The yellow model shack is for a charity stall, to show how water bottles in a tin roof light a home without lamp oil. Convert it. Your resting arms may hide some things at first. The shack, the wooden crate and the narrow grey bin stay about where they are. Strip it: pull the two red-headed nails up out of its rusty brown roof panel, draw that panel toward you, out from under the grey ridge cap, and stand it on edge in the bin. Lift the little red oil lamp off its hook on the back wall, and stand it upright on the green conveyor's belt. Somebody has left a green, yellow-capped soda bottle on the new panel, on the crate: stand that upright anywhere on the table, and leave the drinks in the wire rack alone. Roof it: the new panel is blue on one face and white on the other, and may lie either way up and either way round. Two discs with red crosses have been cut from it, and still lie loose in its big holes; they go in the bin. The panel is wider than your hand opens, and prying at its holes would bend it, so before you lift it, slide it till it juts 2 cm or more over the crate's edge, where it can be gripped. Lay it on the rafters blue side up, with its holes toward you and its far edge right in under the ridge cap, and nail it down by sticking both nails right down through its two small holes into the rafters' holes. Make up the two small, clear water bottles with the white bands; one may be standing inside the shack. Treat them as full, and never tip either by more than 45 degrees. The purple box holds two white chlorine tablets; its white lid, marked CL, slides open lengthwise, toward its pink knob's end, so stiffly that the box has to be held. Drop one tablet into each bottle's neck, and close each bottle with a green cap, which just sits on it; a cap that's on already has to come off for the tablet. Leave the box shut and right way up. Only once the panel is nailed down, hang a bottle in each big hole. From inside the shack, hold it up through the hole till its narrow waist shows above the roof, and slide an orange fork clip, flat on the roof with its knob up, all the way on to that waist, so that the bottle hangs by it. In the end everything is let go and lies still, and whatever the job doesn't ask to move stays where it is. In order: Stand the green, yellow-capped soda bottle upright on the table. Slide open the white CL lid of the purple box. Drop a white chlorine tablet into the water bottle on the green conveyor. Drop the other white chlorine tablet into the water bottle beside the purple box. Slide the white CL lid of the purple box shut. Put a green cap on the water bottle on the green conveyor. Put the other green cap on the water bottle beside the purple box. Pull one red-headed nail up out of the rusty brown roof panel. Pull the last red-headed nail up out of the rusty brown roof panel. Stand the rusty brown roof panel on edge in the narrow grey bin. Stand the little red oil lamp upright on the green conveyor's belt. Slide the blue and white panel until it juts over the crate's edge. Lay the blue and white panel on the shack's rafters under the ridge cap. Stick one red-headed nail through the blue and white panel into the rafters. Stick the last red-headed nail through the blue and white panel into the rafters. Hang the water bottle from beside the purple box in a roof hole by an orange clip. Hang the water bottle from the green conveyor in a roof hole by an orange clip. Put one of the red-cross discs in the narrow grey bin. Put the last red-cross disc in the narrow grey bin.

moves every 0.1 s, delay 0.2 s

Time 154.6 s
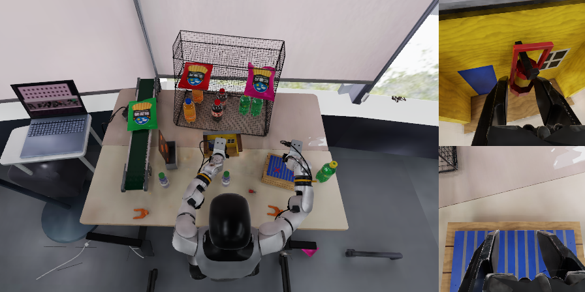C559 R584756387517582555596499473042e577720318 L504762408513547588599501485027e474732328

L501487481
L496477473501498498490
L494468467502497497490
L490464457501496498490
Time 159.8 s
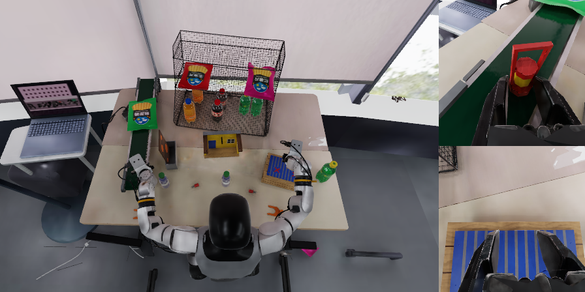C559 R584756387517582555596499473042e577720318 L406759380449549571581499559027e437736302

L494501496
L495501496
L495501496
L496499497
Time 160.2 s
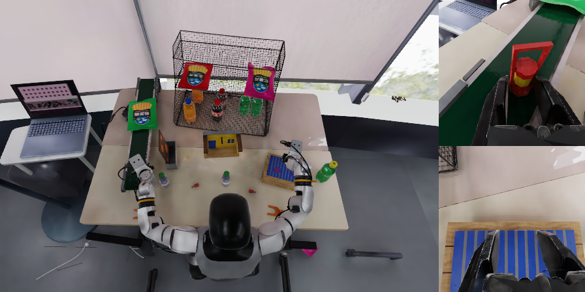C559 R584756387517582555596499473042e577720318 L406759379449549570581499559027e437736302

L496499498
L497499499
hold
hold
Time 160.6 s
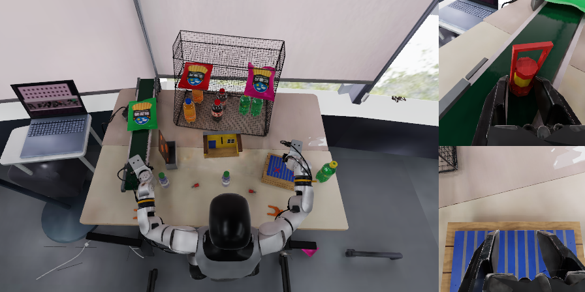C559 R584756387517582555596499473042e577720318 L405759379449549570580499560027e437736301

hold
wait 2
L500500500500499500521
L500500500500499500521
L501499500501500500517
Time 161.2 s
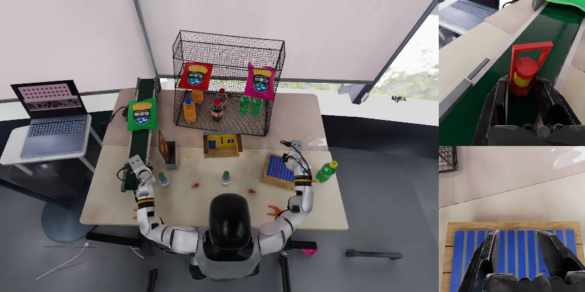C559 R584756387517582555596499473042e577720318 L404759379448549570580499560028e436736301

hold
hold
hold
hold
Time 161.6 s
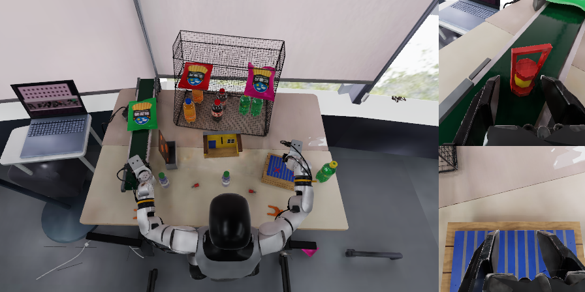C559 R584756387517582555596499473042e577720318 L404759378448549570580499560047e436736301

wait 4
R500502501 L502500498
R500504503 L503498496
R502508505 L507494491
R502511507 L511491487
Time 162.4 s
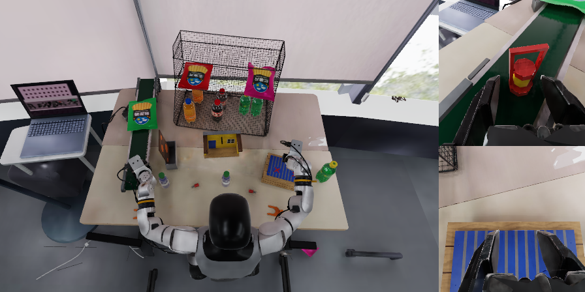C559 R584757387516582555596499473042e577720319 L405759378448548570580499560047e436736300

R503512507 L513488485
R503513506 L513486485
R503512504 L510488488
R501510503 L507491491
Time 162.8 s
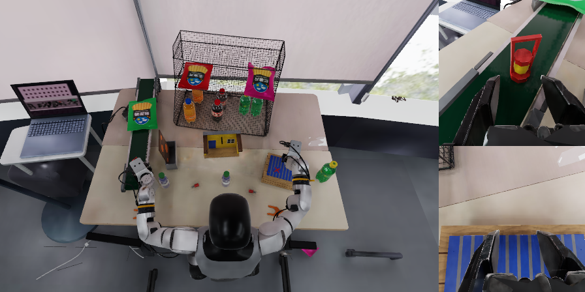C559 R584761389516582555596499473042e576721320 L408756374447549570580500560047e436738296

R501508501 L503494496
R501508499 L501497498
R501508497
R500508496
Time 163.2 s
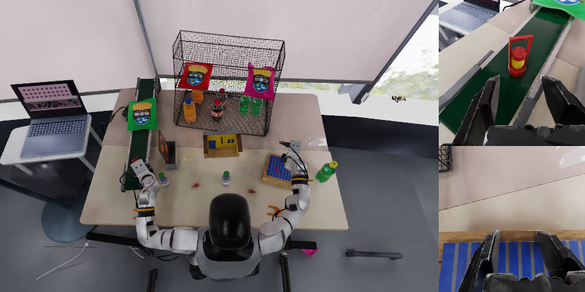C559 R585762391516581557596500472042e575721320 L410754371448548571580499560047e435738294

R499508495
R499508493
R497508490
R496508486
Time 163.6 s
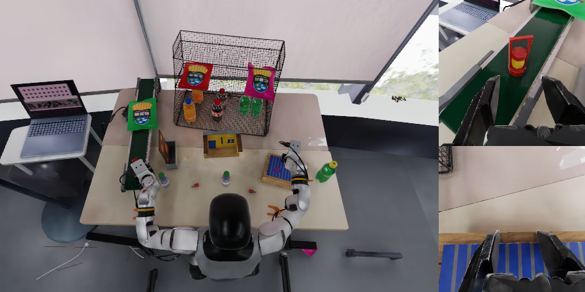C559 R585762391517580558596500473042e575722320 L410753371448548570580499560047e435738294

R495507483497499501500
R494507481497499501500
R494507481496499500500
R493508482496499501500
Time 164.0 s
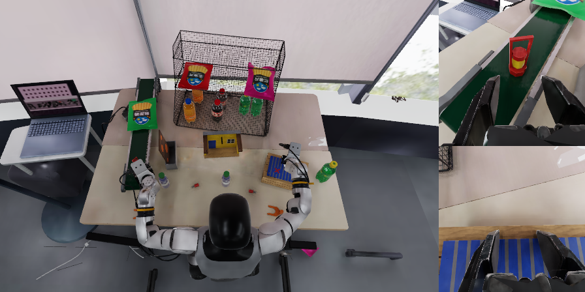C559 R584762389518579559596500472042e577724317 L410753371448548570580499560047e435738294

R494508485496498501500
R494507486496498501500
R495508486496499501500
R495508486496499501500
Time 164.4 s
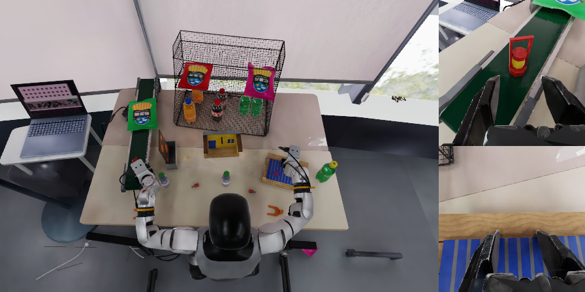C559 R583762385518579559596500472042e579726313 L410753371448548570580499560047e435738294

R496508488496499501500
R496508489496499501500
R497508491496499501500
R498508492496499501500
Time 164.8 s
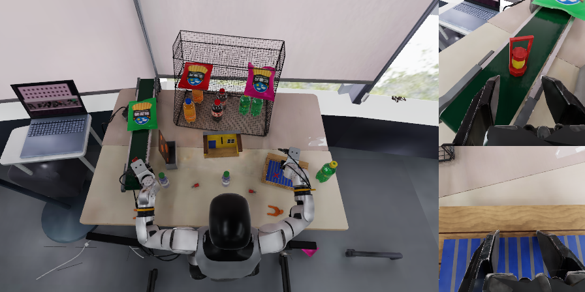C559 R582762383518579559596499472042e580727312 L410753371448548570580499560047e435738294

R498508493496499500500
R499508493496499500500
R498508493497498501500
R498508494497498501500
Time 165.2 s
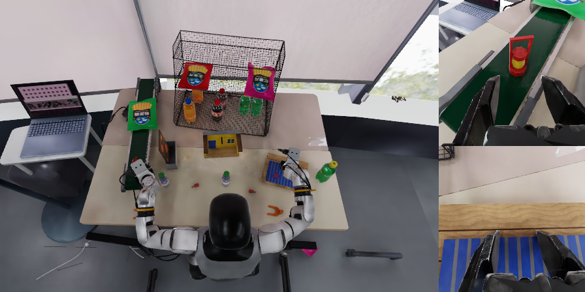C559 R582762382518579558596499472042e580727311 L410753371448548570580499560047e435738294

R499508495497499500500
R500508495497500500500
R499507495497500500500
R499507496497499500500
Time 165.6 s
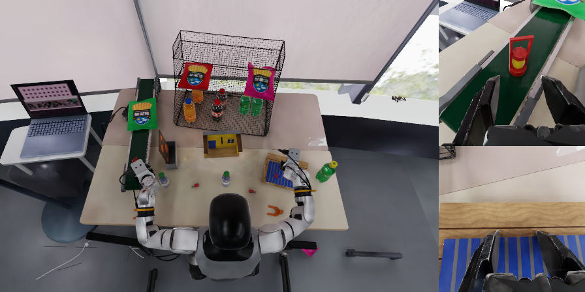C559 R582762382517579559596500472042e580727311 L410753371448548570580499560047e435738294

R499507496497499501500
R499507496497499500500
R499507496
R499507496
R499507496
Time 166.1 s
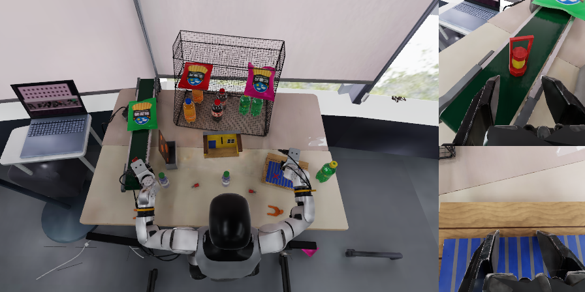C559 R582762382517579558596500472042e580727311 L410753371448548570580499560047e435738294

R499507496
R499507496
R499508495497500500500
R498509495497499500500
R497509495497499501500
R497510494496499501500
R498510494496499500500
R497510494496499500500
R497510495497499500500
R497510495497499501500
R497510495497499501500
R498510494496499500500
R498510494496499500500
R498510494496499500500
R497510495496499501500
R497510494496499501500
R497509495497499500500
R497509495497499500500
R497510494496499501500
R497510494496499501500
R497510494496499501500
R497510495496498500500
R497510495496498501500
R497509495496498500500
R497509495496499500500
R498509495496499500500
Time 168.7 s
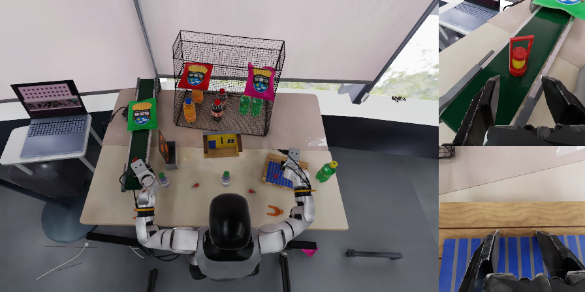C559 R582762382517579558596499472042e580727311 L410753371448548570580499560047e435738294

R498509495497499500500
R498509495497499501500
R498509495497499500500
R498510494496499500500
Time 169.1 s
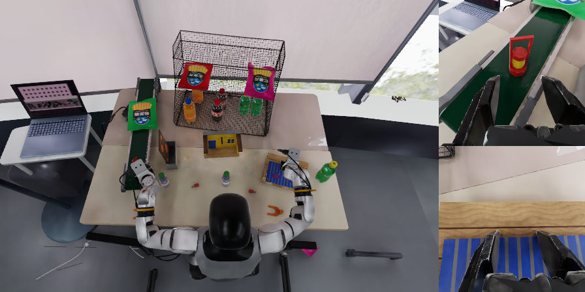C559 R582762382517580558596499472042e580727311 L410753371448548570580499560047e435738294

R498509494496499500500
R498510494496499500500
R498509494497499501500
R497509495497499501500
R498510494496499500500
R498510494496499500500
R498509494496499500500
R497509494496499501500
R497509493496499501500
R496509491497498501500
R496510490497498500500
R496509490497499500500
R497509491496499500500
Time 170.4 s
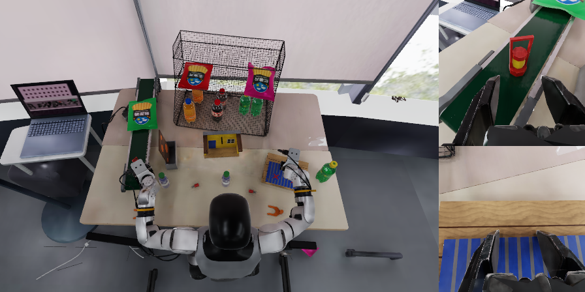C559 R582762381517579558596500472042e580727311 L410753371448548570580499560047e435738294

R497510492496499501500
R497510493496499501500
R498510493496499501500
R498510493496499500500
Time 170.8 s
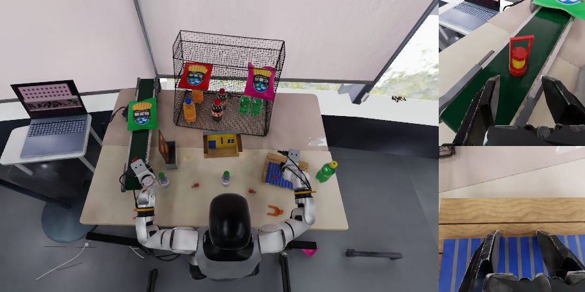C559 R582762380517579559596499472042e581728310 L410753371448548570580499560047e435738294

R498510493496499500500
R498510493496499500500
R498510494496498501500
R498510494496498501500
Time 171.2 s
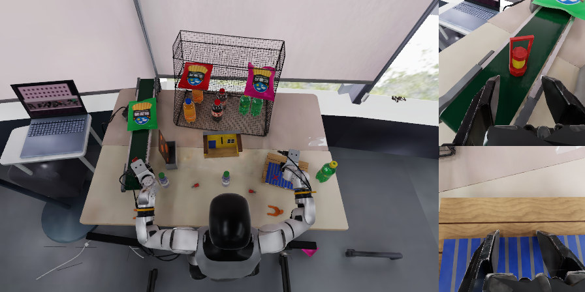C559 R582762380518579558596499472042e581728309 L410753371448548570580499560047e435738294

R498510494496499500500
R498509495496499500500
R498509495496499500500
R498509494496499501500
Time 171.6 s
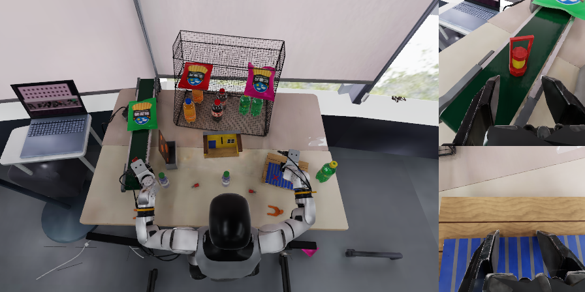C559 R581762380517579558596499473042e581728309 L410753371448548570580499560047e435738294

R498509494497499500500
R498509495497499500500
R498509495497499500500
R499510494496499500500
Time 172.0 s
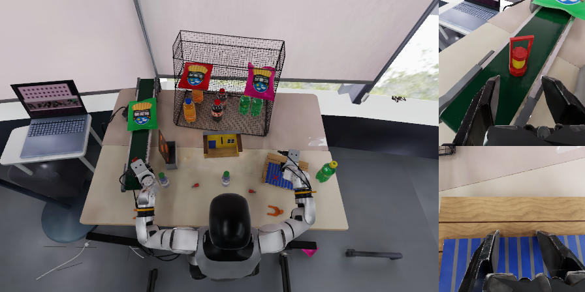C559 R581762380517580558596499473042e581728310 L410753371448548570580499560047e435738294

R498509494496499500500
R499508495496499500500
R499507497496499500500
R499504499497499501500
R500501501
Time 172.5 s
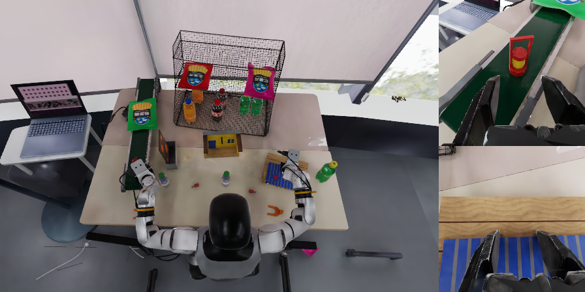C559 R581762380517580558596499473042e581727310 L410753371448548570580499560047e435738294

R500495502
R501490501
R501485500
R501480501
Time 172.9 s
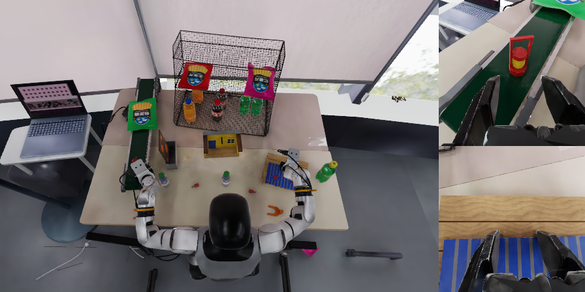C559 R581762380516582555597499474042e580726311 L410753371448548570580499560047e435738294

R502476501503501500500
R501473503505502500500
R501472498509501501500e503503493
R502472494512501503500e506508485
